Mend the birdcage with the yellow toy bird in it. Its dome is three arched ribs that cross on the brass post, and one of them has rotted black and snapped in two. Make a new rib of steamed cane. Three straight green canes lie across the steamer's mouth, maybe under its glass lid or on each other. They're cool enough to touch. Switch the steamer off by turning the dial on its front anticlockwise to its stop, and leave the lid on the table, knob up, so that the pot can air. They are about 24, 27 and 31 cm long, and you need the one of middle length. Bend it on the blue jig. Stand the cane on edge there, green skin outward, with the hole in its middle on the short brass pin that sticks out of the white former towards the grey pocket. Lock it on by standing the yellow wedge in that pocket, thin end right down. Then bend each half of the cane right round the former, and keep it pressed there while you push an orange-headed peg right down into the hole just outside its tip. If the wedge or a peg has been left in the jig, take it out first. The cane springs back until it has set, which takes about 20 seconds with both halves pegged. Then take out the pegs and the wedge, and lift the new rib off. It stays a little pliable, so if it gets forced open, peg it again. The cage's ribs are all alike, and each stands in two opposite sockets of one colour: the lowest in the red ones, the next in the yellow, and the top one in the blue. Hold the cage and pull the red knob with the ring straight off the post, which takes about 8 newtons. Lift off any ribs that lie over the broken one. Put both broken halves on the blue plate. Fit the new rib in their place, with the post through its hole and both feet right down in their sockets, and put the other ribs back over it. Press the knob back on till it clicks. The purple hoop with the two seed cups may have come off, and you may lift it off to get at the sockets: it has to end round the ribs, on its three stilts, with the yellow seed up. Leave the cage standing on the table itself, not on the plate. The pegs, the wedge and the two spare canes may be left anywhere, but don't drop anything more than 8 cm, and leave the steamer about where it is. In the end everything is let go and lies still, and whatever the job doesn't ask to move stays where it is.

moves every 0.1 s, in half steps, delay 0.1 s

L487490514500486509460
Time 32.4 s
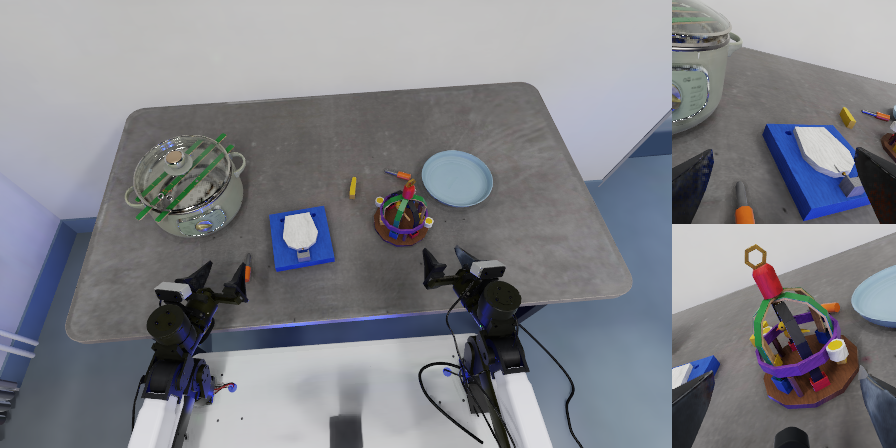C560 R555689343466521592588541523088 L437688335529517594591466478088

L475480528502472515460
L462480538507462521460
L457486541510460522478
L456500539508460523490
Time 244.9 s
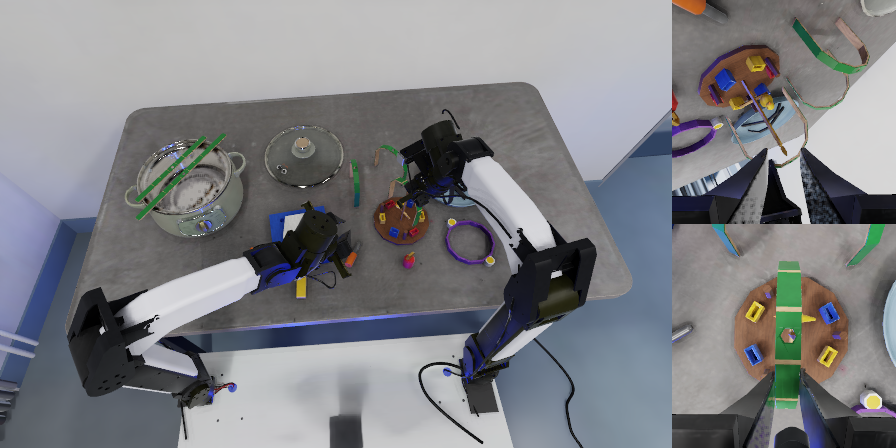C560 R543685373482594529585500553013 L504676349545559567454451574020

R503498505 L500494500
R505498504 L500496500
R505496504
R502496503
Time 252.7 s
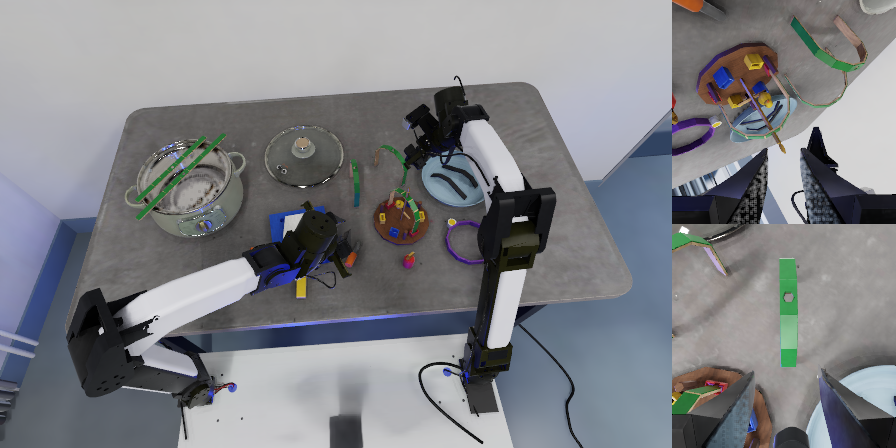C560 R546689408469587537575498566038 L504676349545558568453450573020

R494516510501498502500
R493516508
R494512506
R496506505
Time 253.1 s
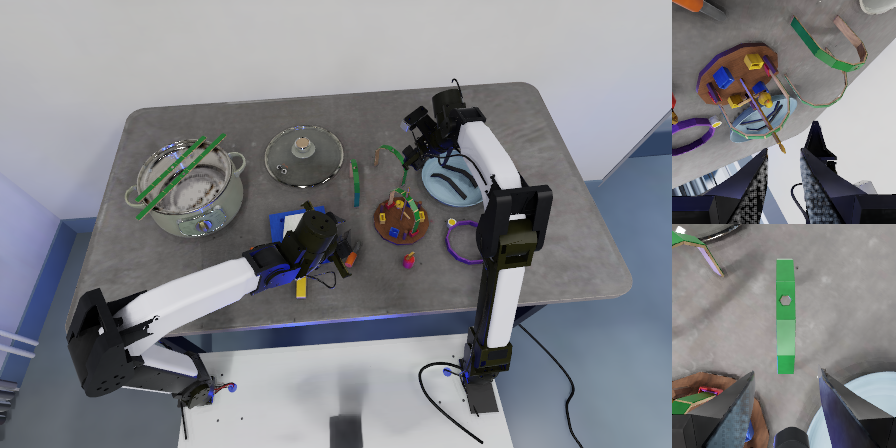C560 R545691409468587537574499567038 L504676349545558568453450573020

R497504502
R497502502
R497502502
hold
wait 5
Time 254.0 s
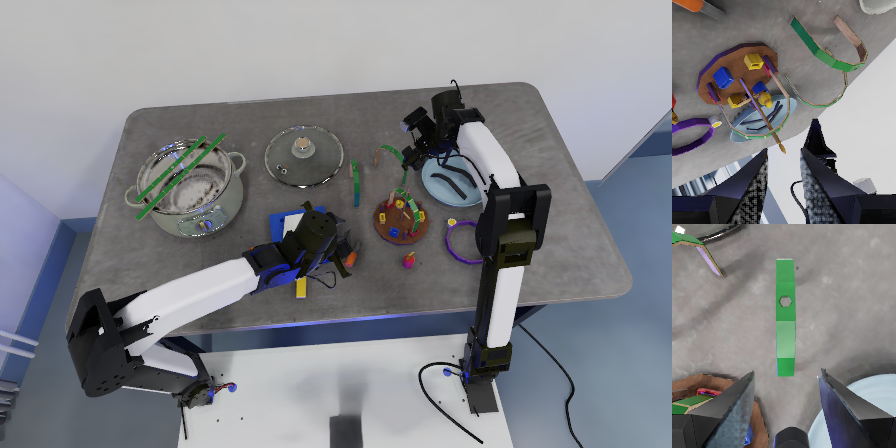C560 R545692409468587537574499567038 L504676349545558568453450573020

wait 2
R492516507500498500494
R485534513500496500494
R480544518
R483544519500496500500
R492526514
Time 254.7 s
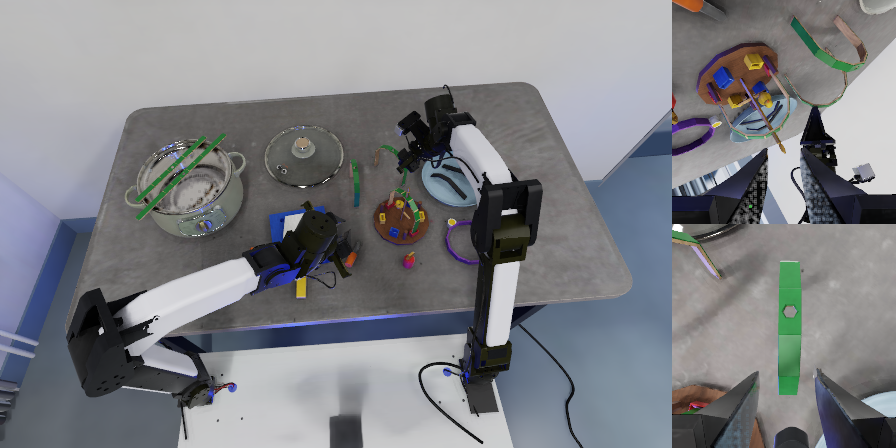C560 R542699412467587536573499569032 L504676349545558568453450573020

R499510505
R501498502503500501468
R500498500502500499468
R502496499500500500482
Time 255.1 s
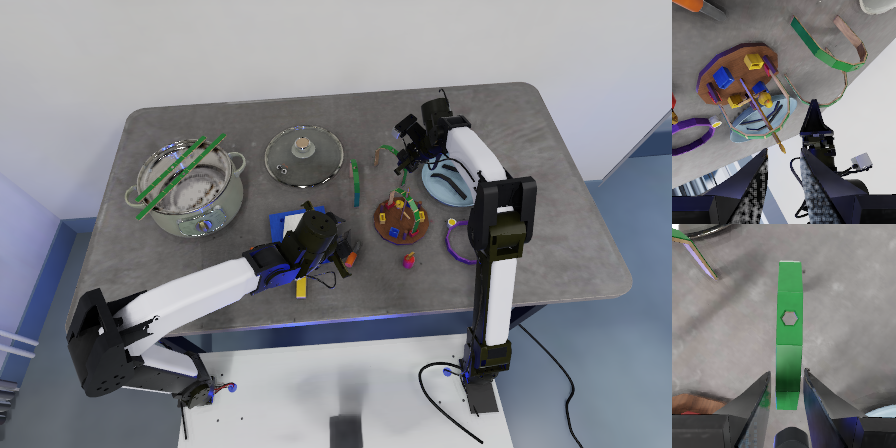C560 R541701413467587536572499569013 L504676349545558568453450573020

R502496499500500500488
R502496499500500500488
R502498499500500500488
R502480503500496500490
R505462509500490500490
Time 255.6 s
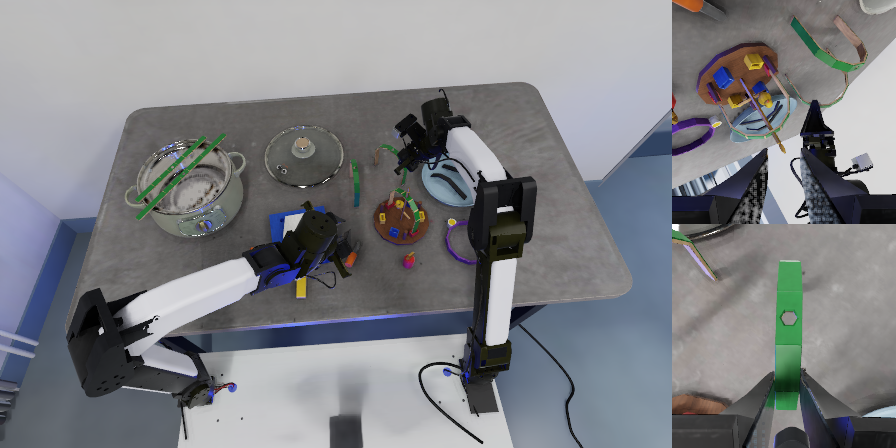C560 R541699414466587537571498570013 L504676349545558568453450573020

R503464510499478498490
R501478506496466498490
R504488484494460497490
R509488463495458499490
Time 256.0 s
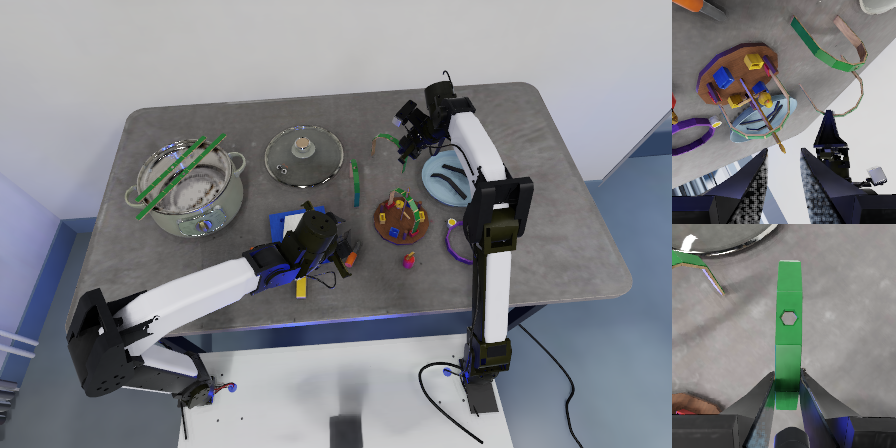C560 R540693416461587531558497582013 L504676349545558568453450573020

R511482447495458499490
R512482445497456499490
R514482435497456499490
R515478429497456499490
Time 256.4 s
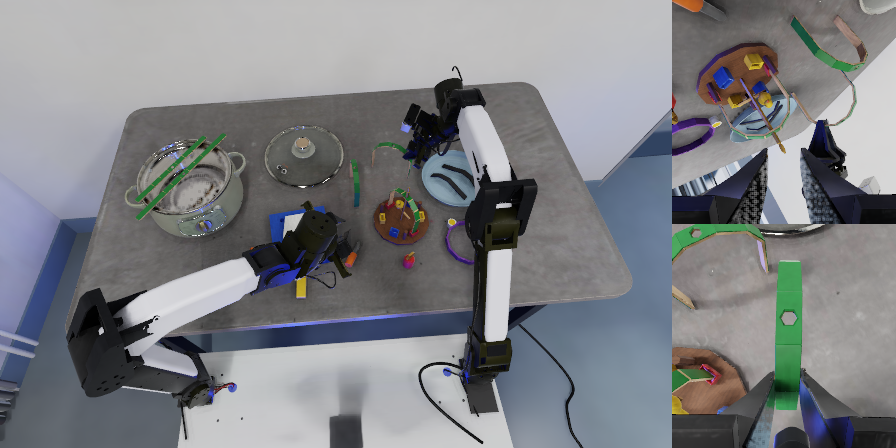C560 R543690407455587518534498594013 L504676349545558568453450573020

R516474422500460500490
R517476417498462501490
R511482443498474501490
R511486447498480501490
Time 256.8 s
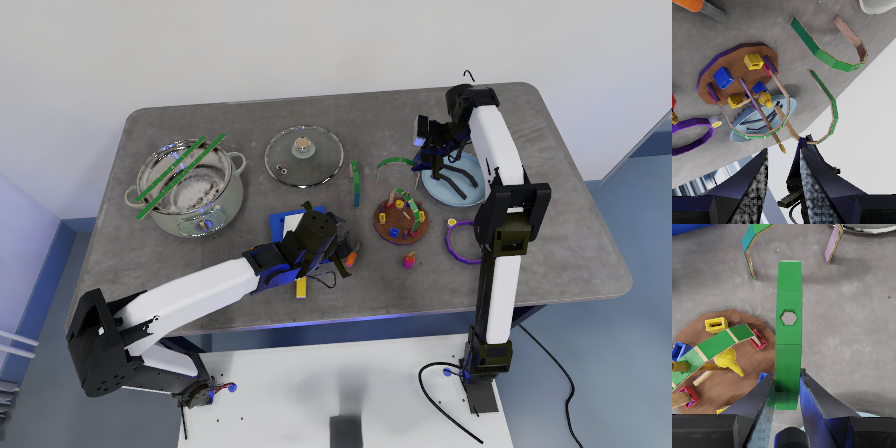C560 R546686396452587508513498599013 L504676349545558568453450573020

R511492446498484501490
R511486446498486501490
R509486456499488503490
R506490462498490501490
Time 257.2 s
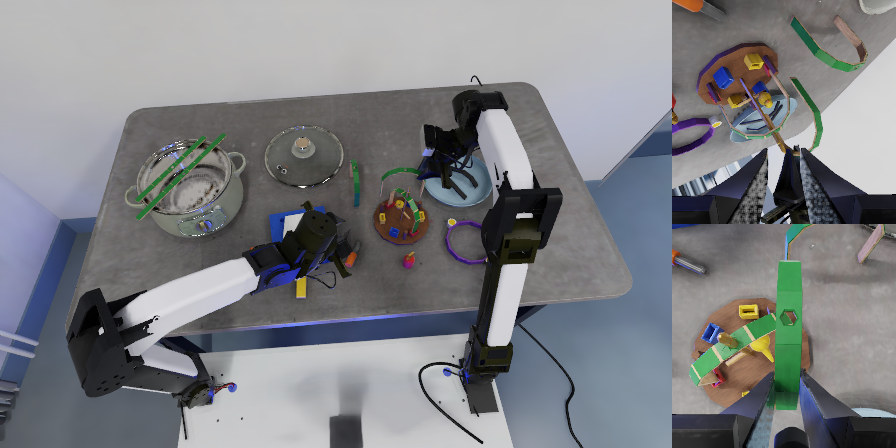C560 R547685388452587504503497600013 L504676349545558568453450573020

R506492469498494501490
R504496475498496501490
R505500476498496501490
R504502479
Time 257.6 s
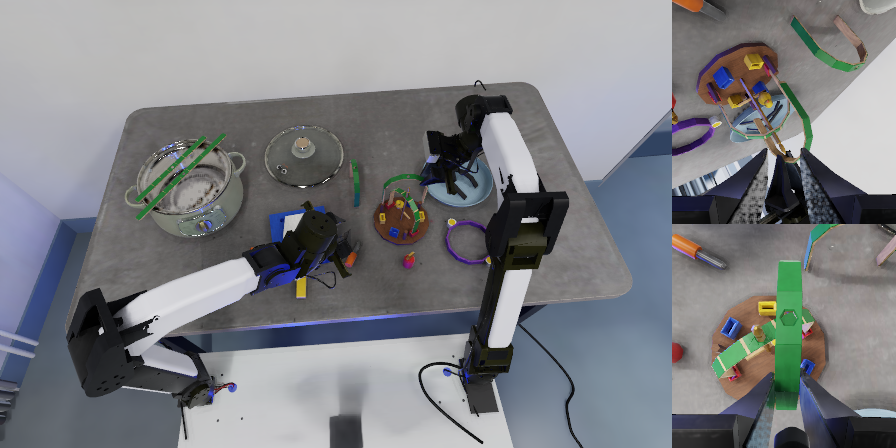C560 R548685384451587501500498600013 L504676349545558568453450573020

R504502479498496501490
R504500479
R504500482
R503496489
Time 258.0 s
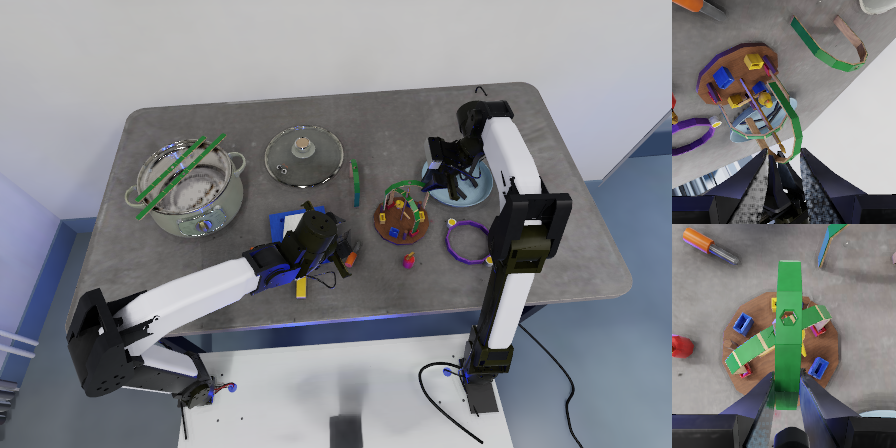C560 R549686381451587500498499600013 L504676349545558568453450573020

R501494493
R501494493
R501494493
R501494493
R501494493
R500496496
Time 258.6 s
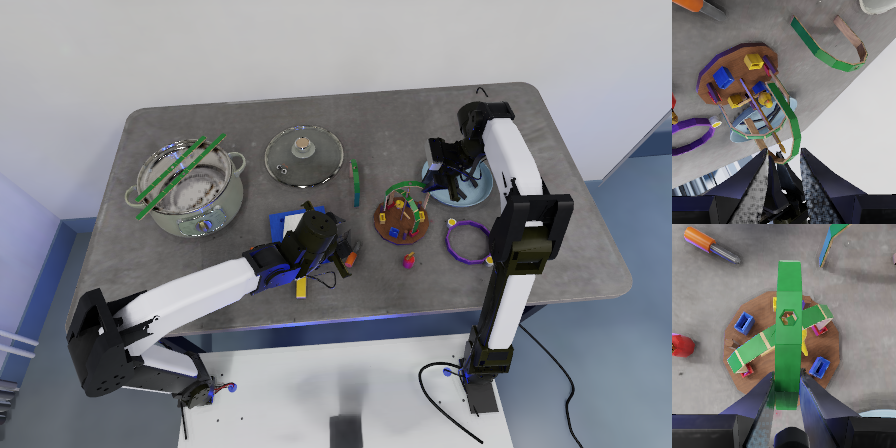C560 R549686381451587501498498600013 L504676349545558568453450573020

R500498496
hold
hold
hold
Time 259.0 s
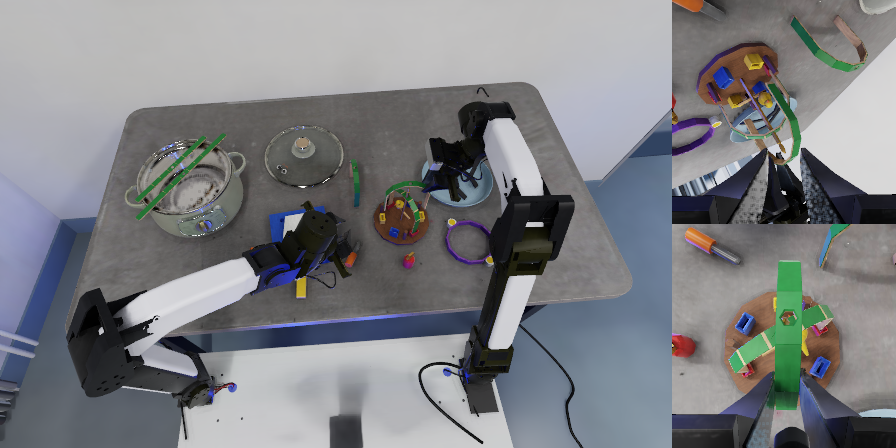C560 R549686381451587501498498600013 L504676349545558568453450573020

hold
R498502497499498503490
R497506495
R498508497
R500508500
R500510500
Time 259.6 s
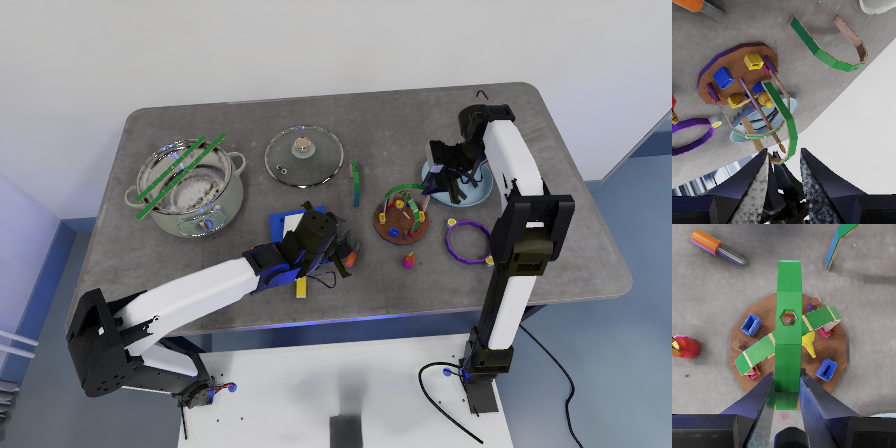C560 R549687379450587499497499600013 L504676349545558568453450573020

R499514503
R499512503
R499512503
R501514502
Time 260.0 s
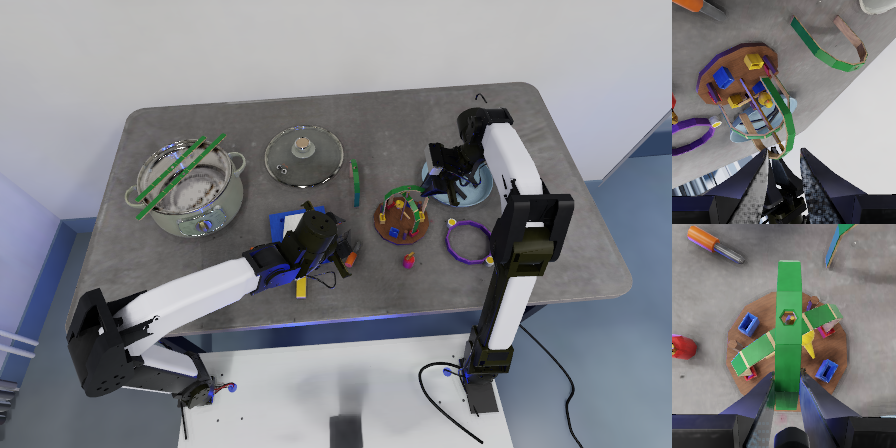C560 R549690380450586500497498600013 L504676349545558568453450573020

R501514502
R502514499
R501516502
R501514502
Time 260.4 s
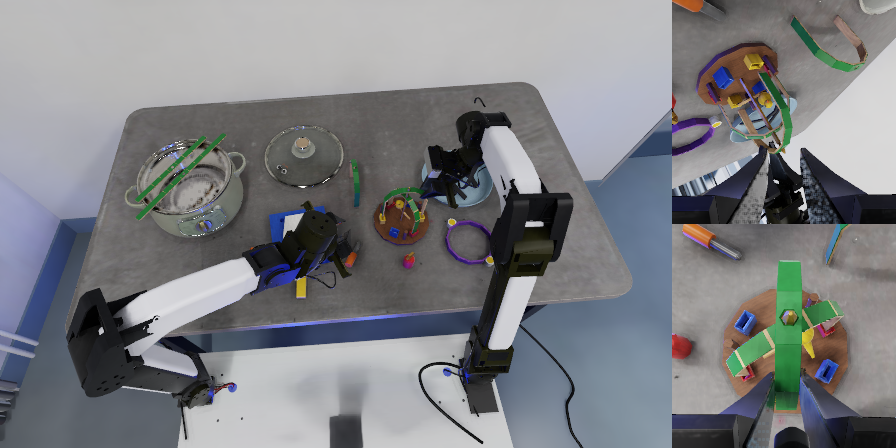C560 R549692380450586500497498600013 L504676349545558568453450573020

R501514502
R501516502
R501514502
R500516500
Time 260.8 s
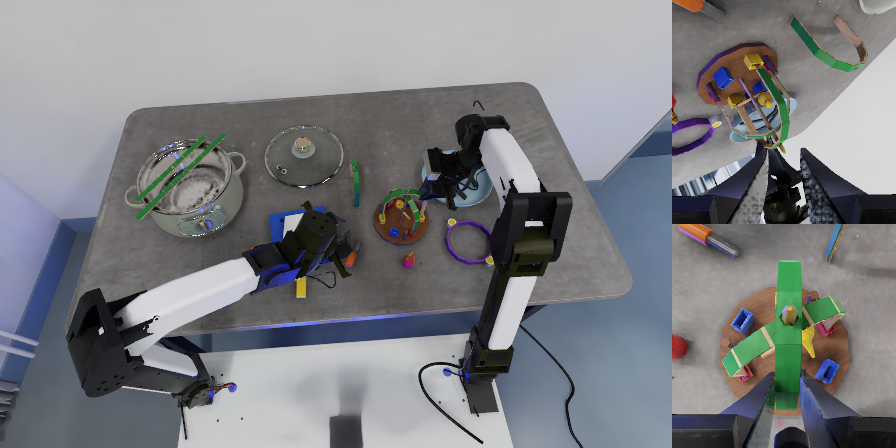C560 R549694380449586500497498600013 L504676349545558568453450573020

R499518498
R498518501
R498510501
R500506500
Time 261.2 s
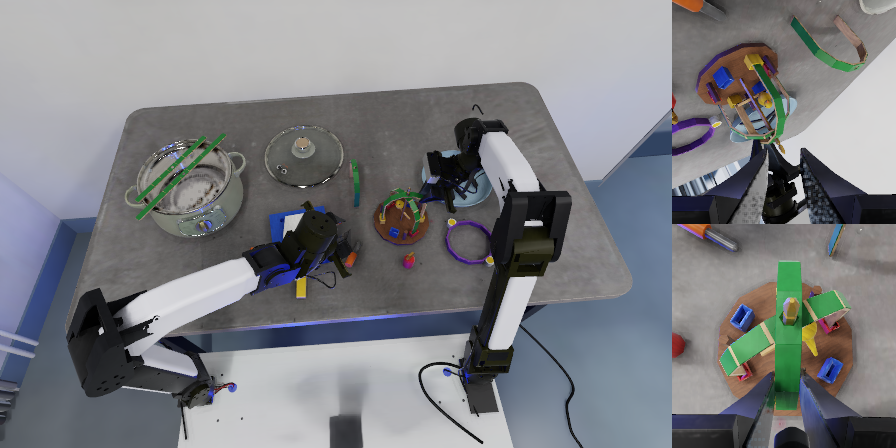C560 R549696380450586500497498600013 L504676349545558568453450573020

R500504500
R500504500
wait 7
R500506500
R500508500
R502508499500498500514
R502506499500498500514
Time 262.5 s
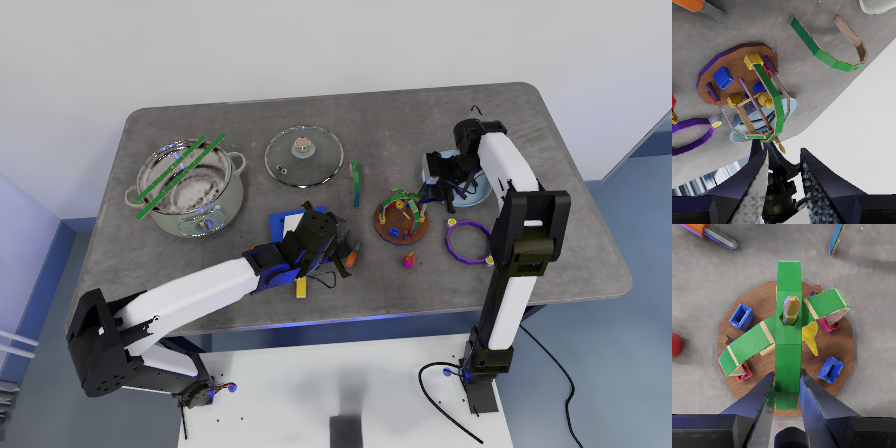C560 R549697380450587500497498600015 L504676349545558568453450573020

R500502500500500500511
hold
hold
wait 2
R518464495500504500512
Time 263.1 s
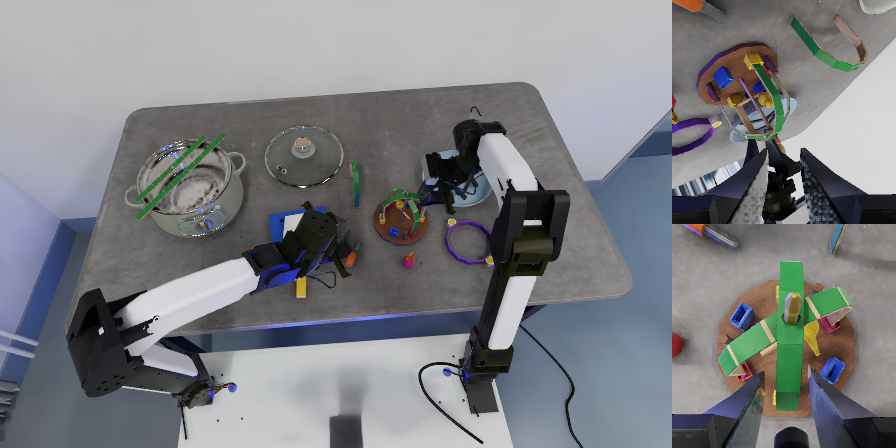C560 R549697380450587500497498600026 L504676349545558568453450573020

R532430491499510498512
R515420473496524498507
R491430459494534497500
R471448461492542498500
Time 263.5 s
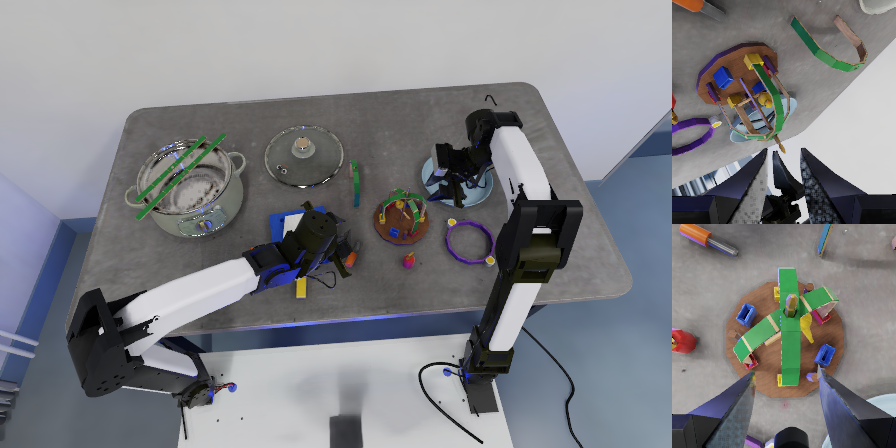C560 R551685376452587506508498600038 L504676349545558568453450573020

R469458474494546497500
R469470490496548498500
R468476500496550498500
R467482507496550498500
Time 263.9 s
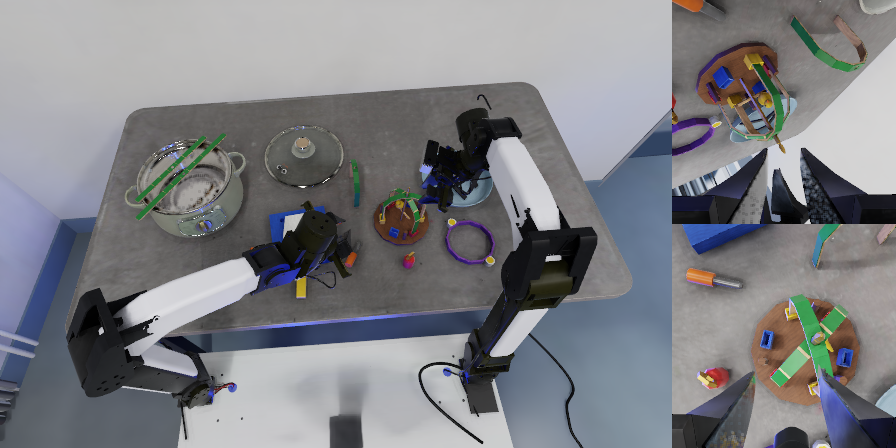C560 R544679372457589514535502594038 L504676349545558568453450573020

R467484512496550498500
R467488514498550497500
R466490517498548497500
R465492520498550497500
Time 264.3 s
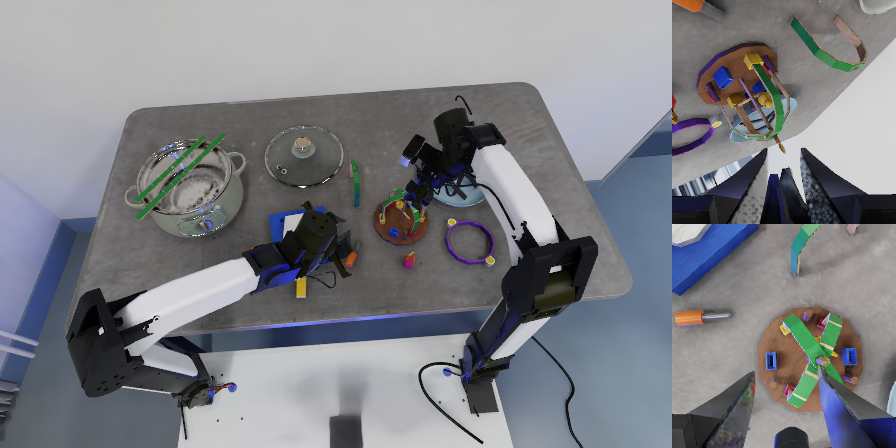C560 R537678373465591522559503580038 L504676349545558568453450573020

R464492523499550498500
R463496528499550498500
R464500530498550497500
R461504532500550496500
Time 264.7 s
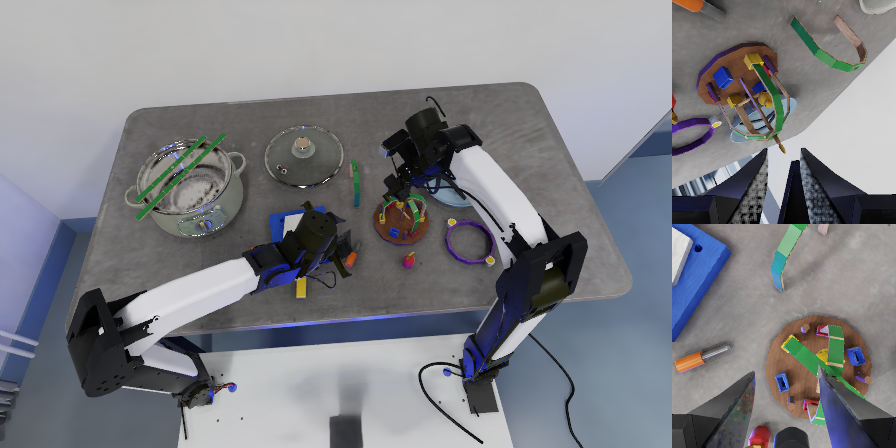C560 R530678376475592529580502561038 L504676349545558568453450573020

R459508533500550496500
R456514539499550498500
R454522545499550498500
R457528545498544497500
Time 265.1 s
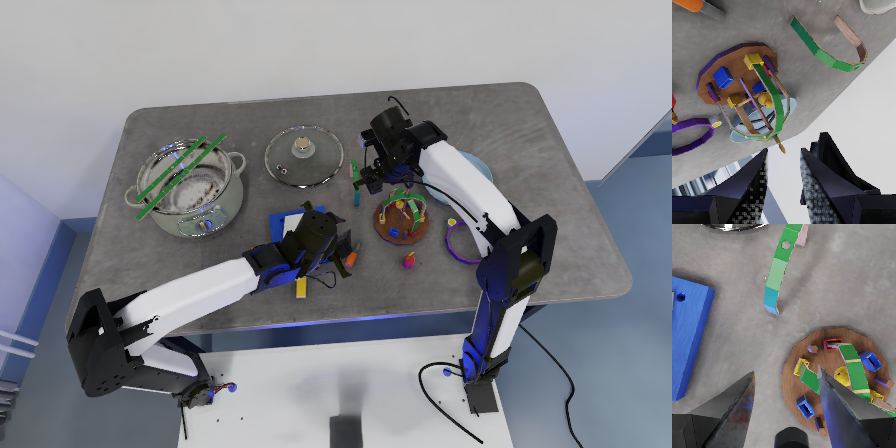C560 R520681382486594532593501536038 L504676349545558568453450573020

R464528541500536496500
R474522535501530497500
R480516530501524497500
R490510522502516499500
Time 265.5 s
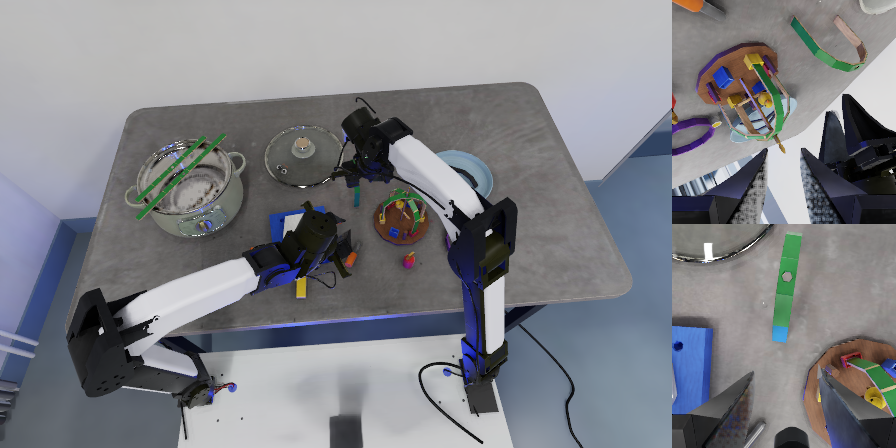C560 R513686388493594533598500519038 L504676349545558568453450573020

R496514516502512499500
R498514517503510498500
R496512518503508498500
R494510517503506498500
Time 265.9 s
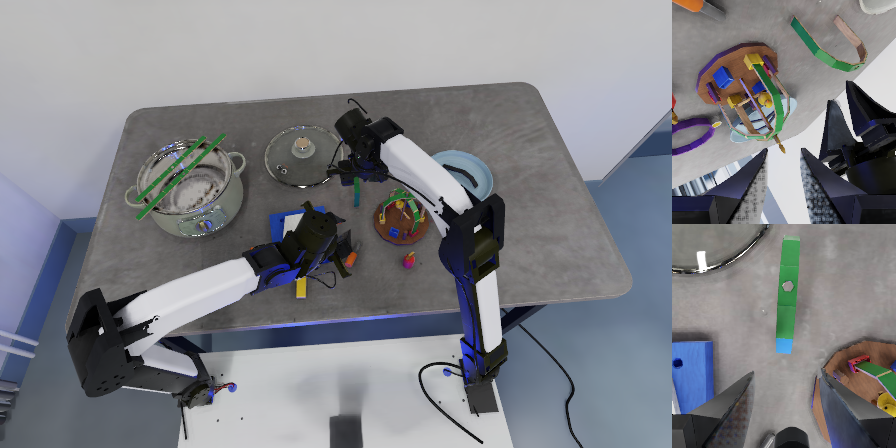C560 R512689389496595532599500514038 L504676349545558568453450573020

R494508517503506498500
R496510516503506498500
R497512515503506498500
R501506513503506498500
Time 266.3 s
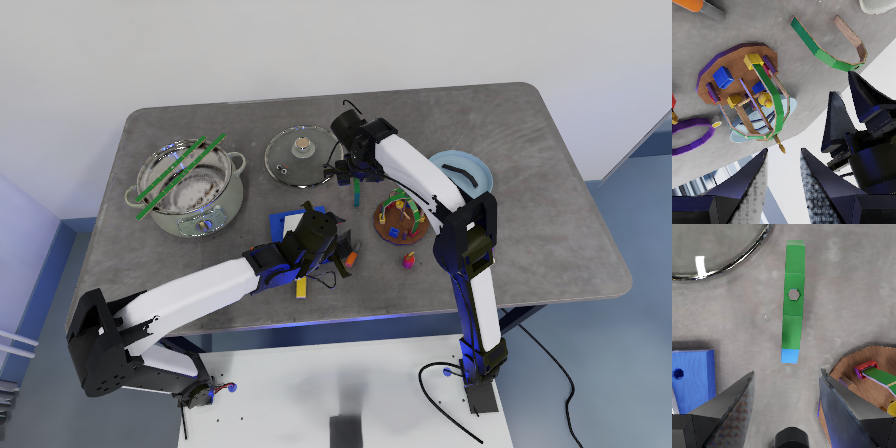C560 R510691391497595532599500512038 L504676349545558568453450573020

R501502513504504500500
R501498511
R500498509
R502498508
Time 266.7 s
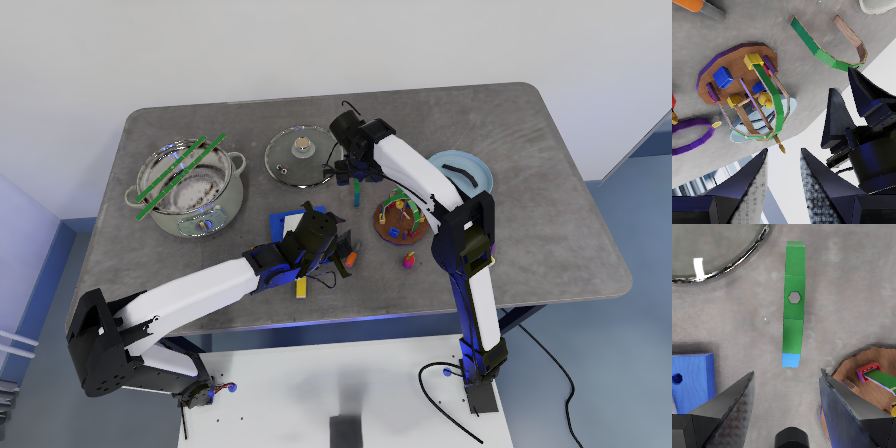C560 R510691391497595532599500511038 L504676349545558568453450573020

R502498508
R502498508
R502496508
R503496510
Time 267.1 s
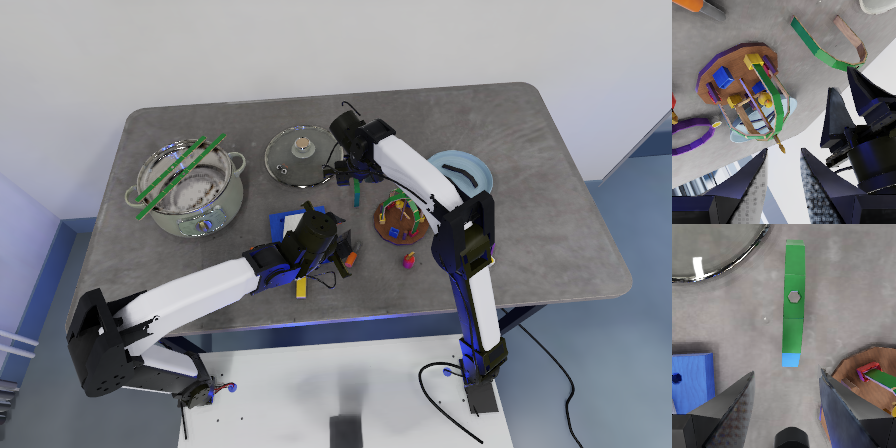C560 R510692391497595532599500511038 L504676349545558568453450573020

R502496508
R502496508
R502496508
R501494511
R501494511
R502496508
R503498505
R504500507
R504498507
R504498507
R503498505
R503498505
R504498507
R504498507
R504498507
R504496507
R504496507
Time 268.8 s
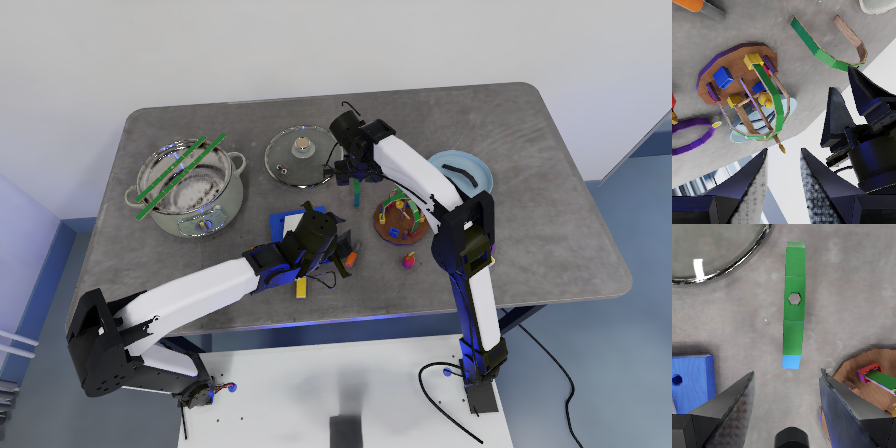C560 R510692392497595532599500511038 L504676349545558568453450573020

R503496505
R503514514503502498494
R507532524503504498494
R507544528
R508548530
R504528523
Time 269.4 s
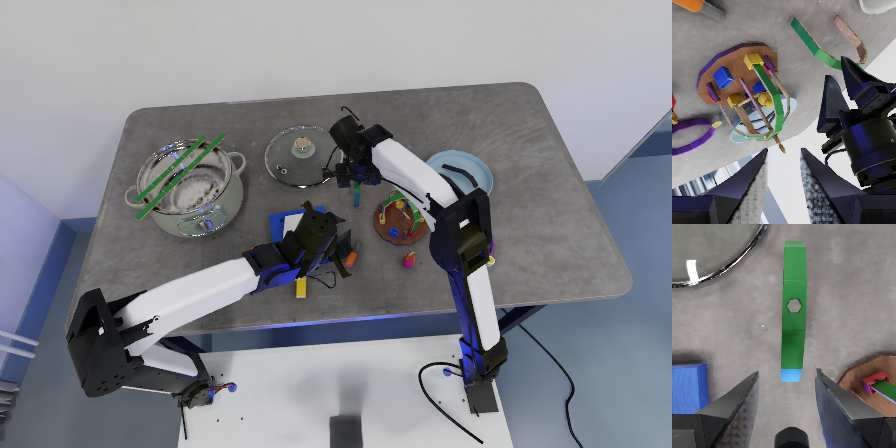C560 R510699395497595532600499510032 L504676349545558568453450573020

R501510513
R502500508503500498468
R501500506502500499468
R503500505502500499482
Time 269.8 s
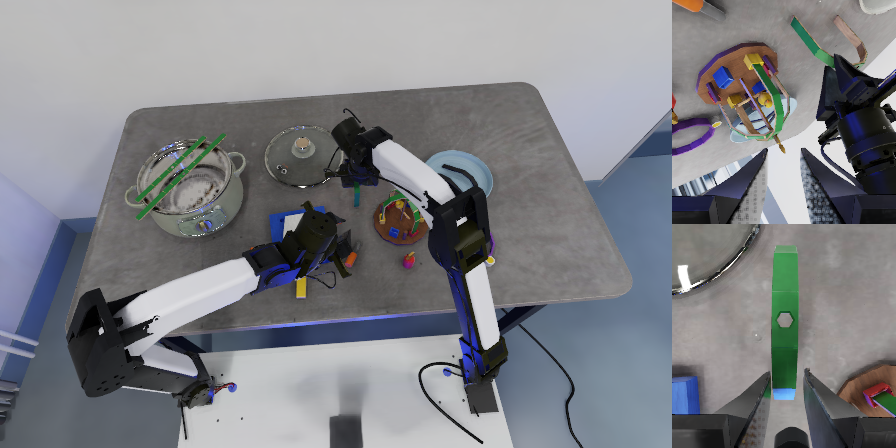C560 R511700396498594533600500509013 L504676349545558568453450573020

R503500505502500499488
R503502505502500499488
R500500504502500499488
R505474501502502499490
R508446498502504499490
R515418487502510499490
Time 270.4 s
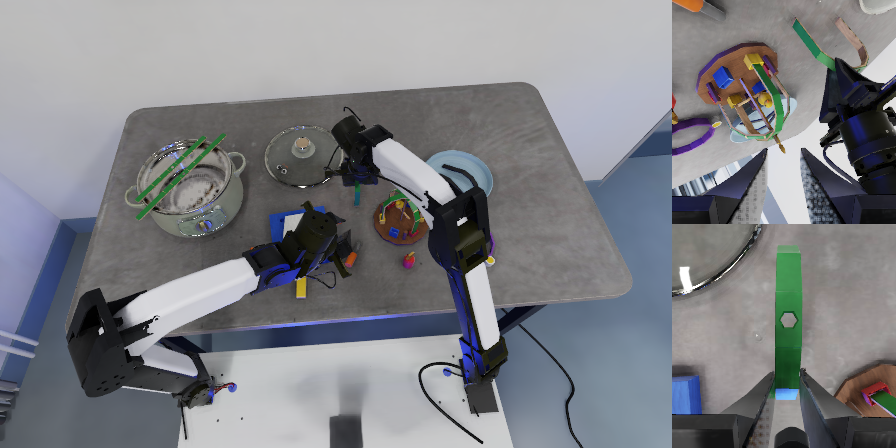C560 R511697396497594533600500509013 L504676349545558568453450573020

R523404475501514497490
R534402467501520497490
R543412462499524498490
R554430458498532497490
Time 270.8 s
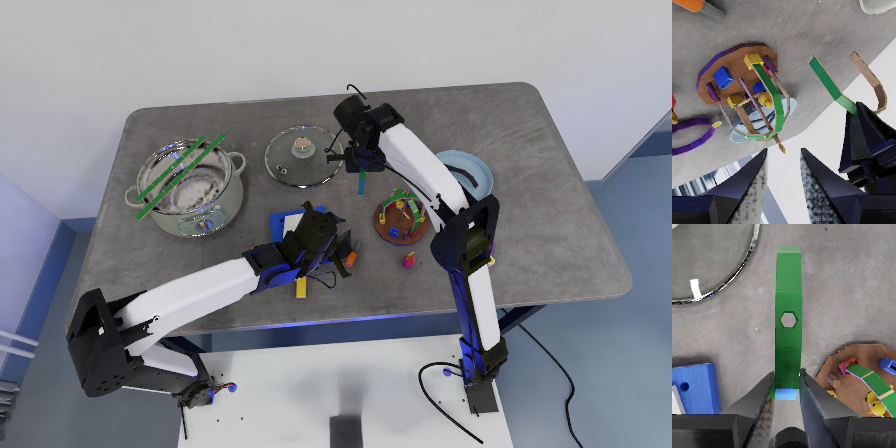C560 R515678391500594534600500499013 L504676349545558568453450573020

R561444454499536498490
R564460450501538497490
R564470450501540497490
R543484471501528497490
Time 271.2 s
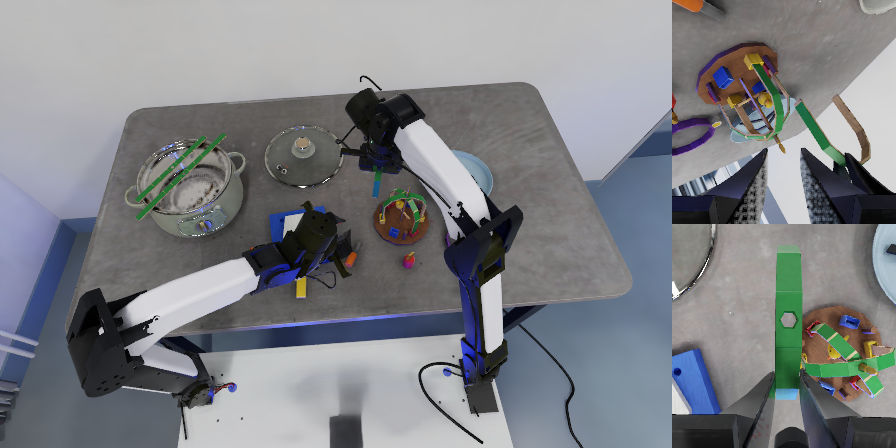C560 R525670381508595532598499478013 L504676349545558568453450573020

R541504472502526499490
R546522467502528499490
R541532472504528500490
R530536488506522499490
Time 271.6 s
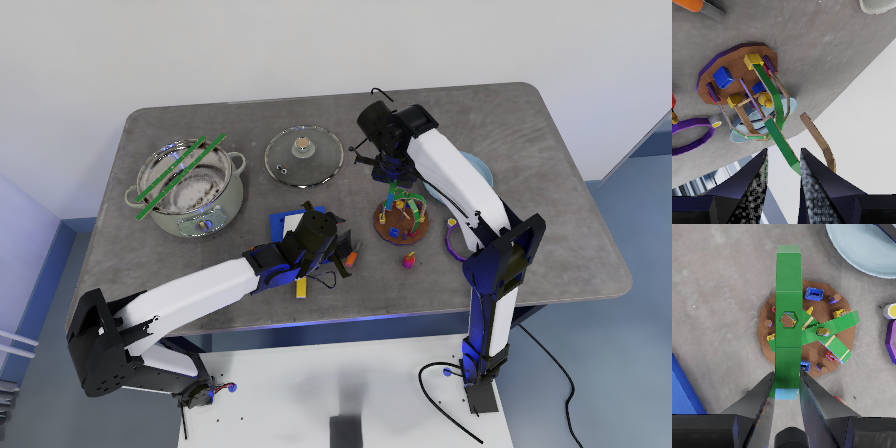C560 R532674374513595528593498463013 L504676349545558568453450573020

R520536495506516499490
R517528497506512499490
R514516501507508501490
R511512503506506499490
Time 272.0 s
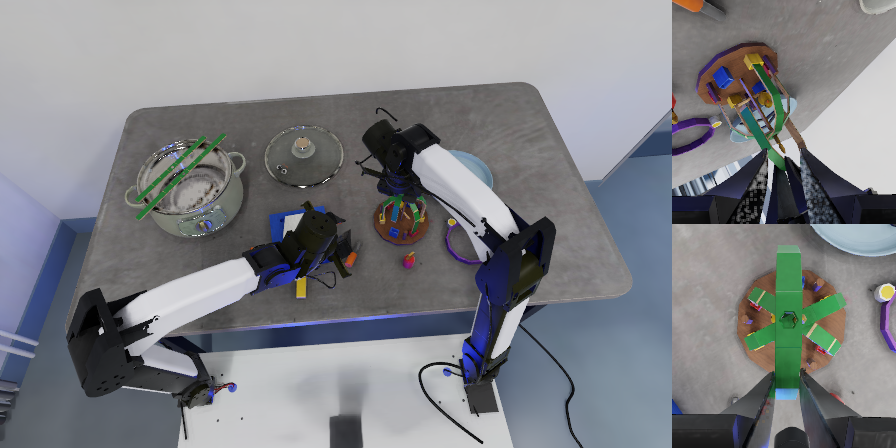C560 R535681372515595527590498457013 L504676349545558568453450573020

R509510504506506499490
R509510504506506499490
R509508504506504499490
R507508505503504498490
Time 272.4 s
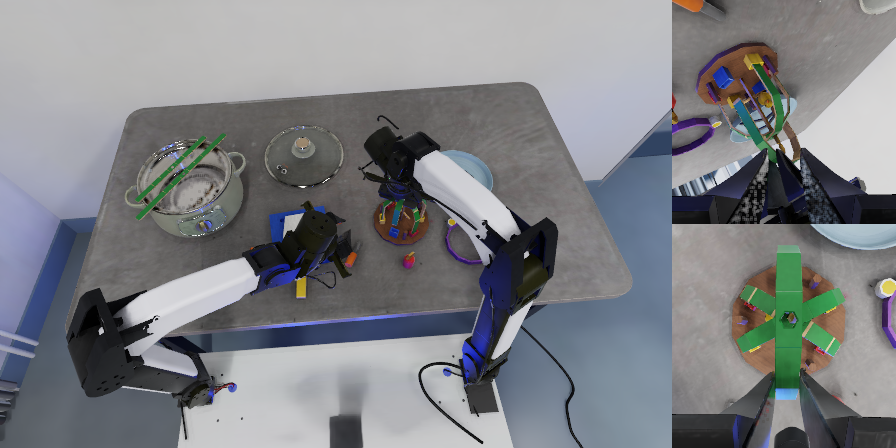C560 R535684371515595528589499455013 L504676349545558568453450573020

R509508504
R509508504503504498490
R506504503
R506496506506502499490
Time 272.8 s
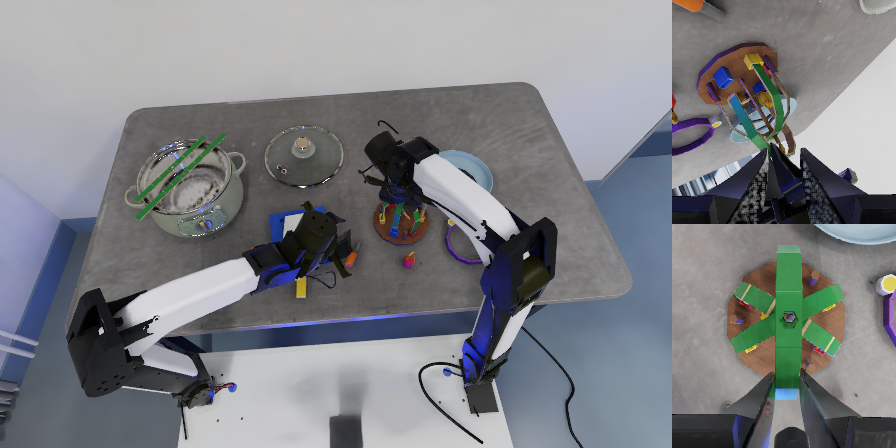C560 R536687371516595527589498454013 L504676349545558568453450573020

R506494506
R507494505
R507494505
R507492505
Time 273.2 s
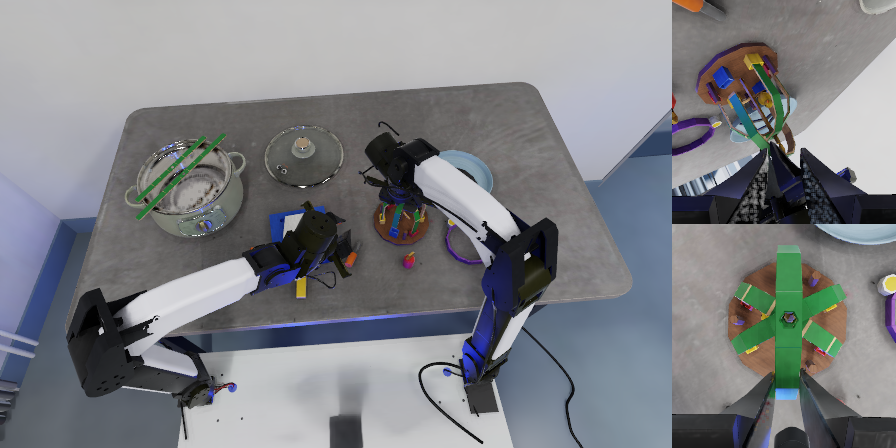C560 R536687371515595528589499454013 L504676349545558568453450573020

R506492506
R506492506
R507494505
R507494505
R506494503
R507494505
R507494505
R507494505
R507494505
R507494505
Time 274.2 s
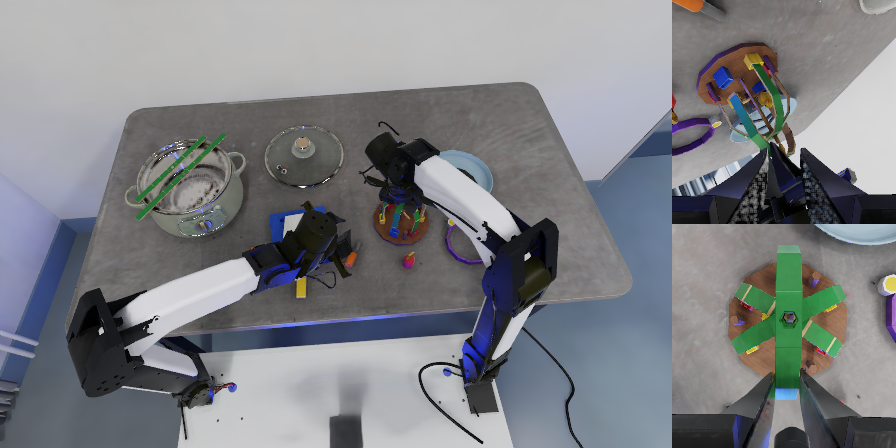C560 R536686371516595528589499454013 L504676349545558568453450573020

R504494502
R501496502
hold
hold
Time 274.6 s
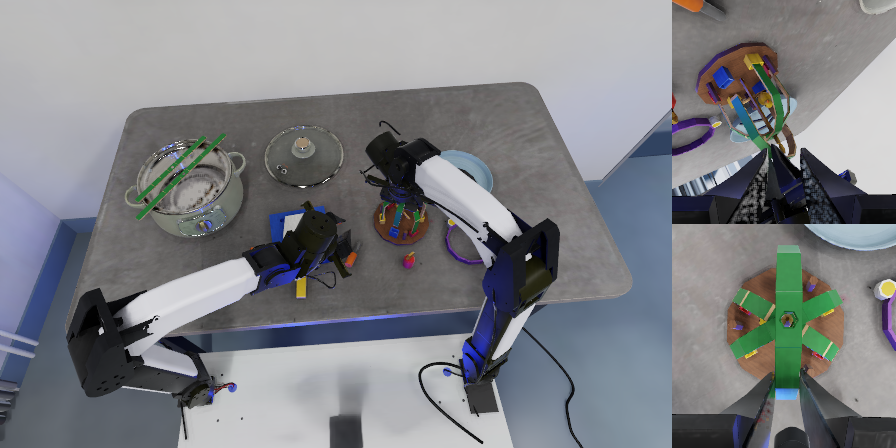C560 R537686371516594529589499454013 L504676349545558568453450573020

R501500502497502499490
R502502503
R503508501
R501512497
R499516498
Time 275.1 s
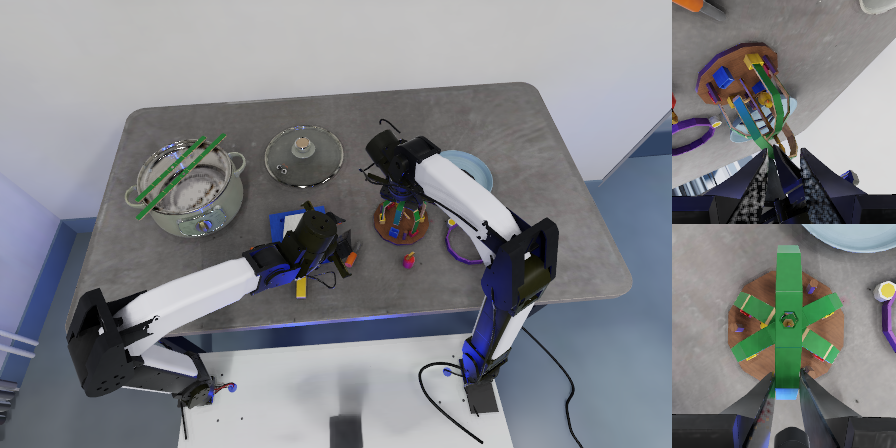C560 R537686372517594529588499453013 L504676349545558568453450573020

R498518501
R498518501
R498518501
R498518501
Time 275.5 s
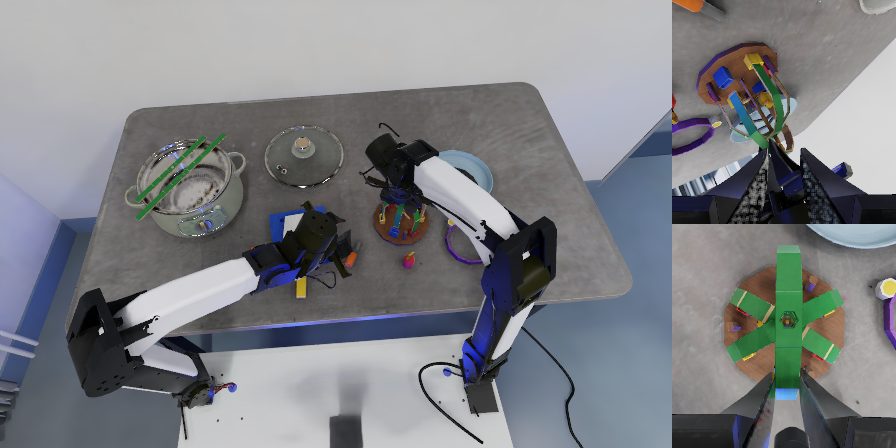C560 R537689372517594528588498453013 L504676349545558568453450573020

R498516501
R500518500
R498518501
R498516501
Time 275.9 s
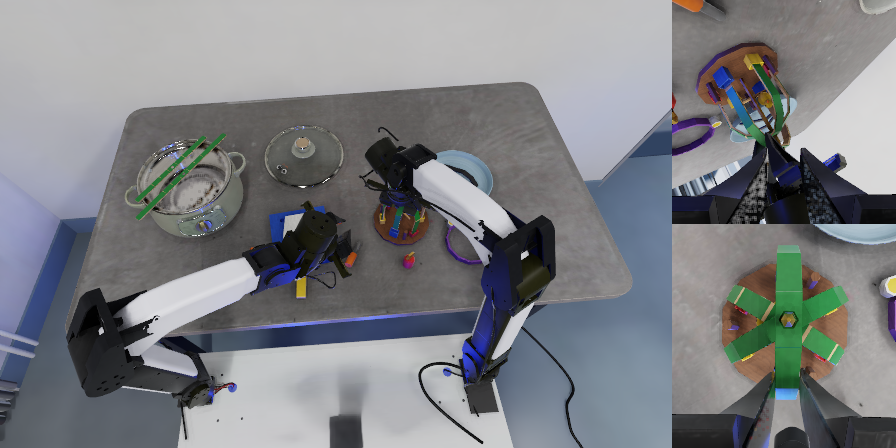C560 R537691372517594529588498453013 L504676349545558568453450573020

R500518500
R500520500
R499516503
R498510501
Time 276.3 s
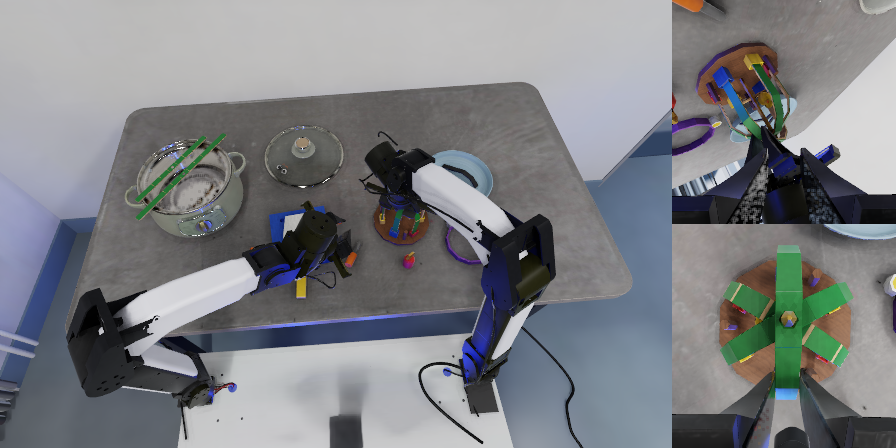C560 R537694372517594529588499453013 L504676349545558568453450573020

R500506500
R500506500
R500504500
hold
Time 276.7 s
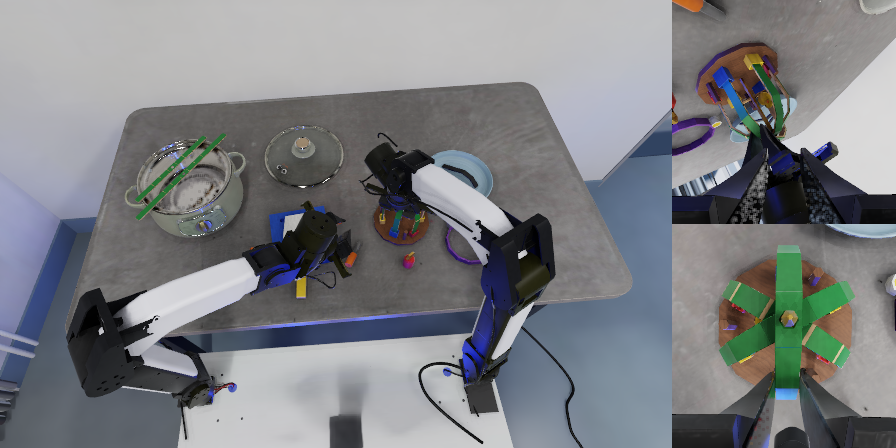C560 R537695372517594528588498453013 L504676349545558568453450573020

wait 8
R500504500
R500506500
R500504500498502501514
R500502500498502501514
R500502500498500501511
hold
